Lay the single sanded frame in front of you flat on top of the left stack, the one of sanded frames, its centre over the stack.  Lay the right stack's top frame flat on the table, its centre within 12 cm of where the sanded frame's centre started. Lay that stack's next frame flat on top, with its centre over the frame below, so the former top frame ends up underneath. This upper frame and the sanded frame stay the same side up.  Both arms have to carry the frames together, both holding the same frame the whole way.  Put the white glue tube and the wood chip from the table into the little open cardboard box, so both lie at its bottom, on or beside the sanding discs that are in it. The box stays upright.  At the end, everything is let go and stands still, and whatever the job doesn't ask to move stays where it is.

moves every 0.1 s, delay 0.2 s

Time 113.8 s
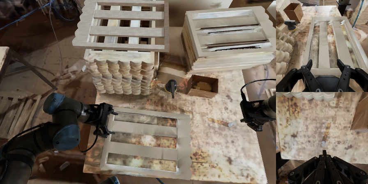C566 R620686292500600500500500600000 L472689291558581493488500401087

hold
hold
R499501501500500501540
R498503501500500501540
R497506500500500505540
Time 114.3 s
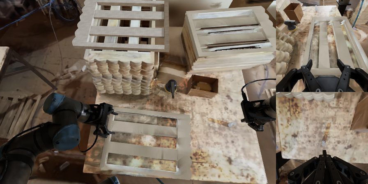C566 R620685292500600500500500600000 L472689291558581493488500401087

R497509499499500508540
R497509499499500511533
R497507500499499511521
R498506499500499511509
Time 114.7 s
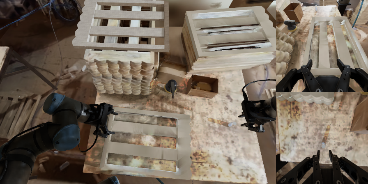C566 R619687292493600500500500600043 L472689291558581493488500401087

R498506499499500511500
R498506499499500511500
R498505499499500511500
R498505499500499511500
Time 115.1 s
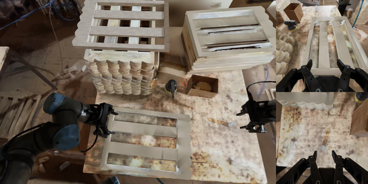C566 R618689292479598500500500600058 L472689291558581493488500401087

R498506499500500510500
R498506500499500510500
R498506499499500511500
R498505499499499511500
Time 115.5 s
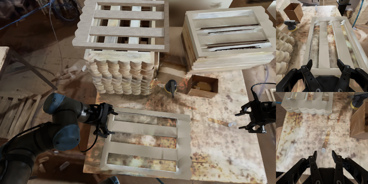C566 R617691292466594500499500600058 L472689291558581493488500401087

R498506499500499511500
R498505500499500511500
R499506499499500511500
R499505499499500511500
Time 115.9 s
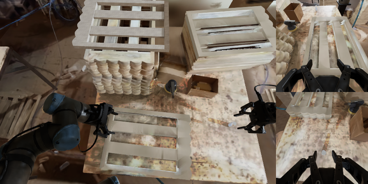C566 R616693292453588499498500600058 L472689291558581493488500401087

R499506499500500511500
R498505500500500511500
R498506499499500511500
R499505499499499511500
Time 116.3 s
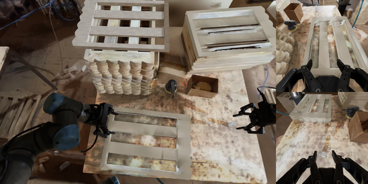C566 R615695292441581499499500600058 L472689291558581493488500401087

R499506499499500511500
R499505499500500510500
R499506499499500510500
R500505499499499511500
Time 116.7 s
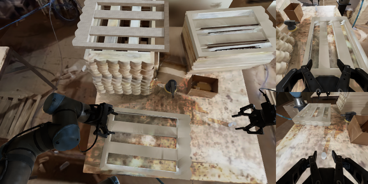C566 R614696292430572499498500600058 L472689291558581493488500401087

R500506500499499511500
R499503501500500507500
R499503501500500505500
R499503500500500504500
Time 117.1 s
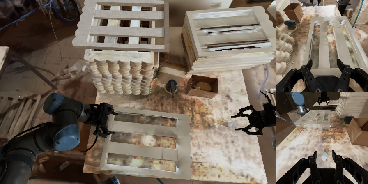C566 R614698292421562498497501600058 L472689291558581493488500401087

R500505499500500505500
R500504500500500505500
R500503500500500504500
R500503500
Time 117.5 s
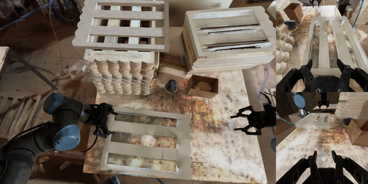C566 R614699292418557498497500600058 L472689291558581493488500401087

R500502500
R501503500
R500503500
R500503500
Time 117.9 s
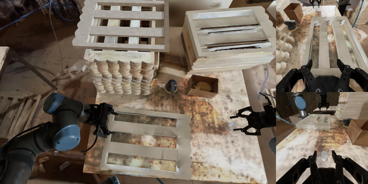C566 R614700292417555498497500600058 L472689291558581493488500401087

R500503500
R500503500
R500503500
R500502500
